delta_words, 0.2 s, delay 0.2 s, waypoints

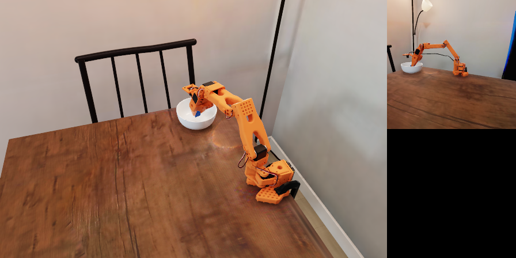R 19 604 756, -21 90 37, -86 2 -51, 19. Camera 648, 0 67 74, 100 0 0

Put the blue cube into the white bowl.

R left 1 down 16 away 2 tipnear 1 tipright 1 open 11
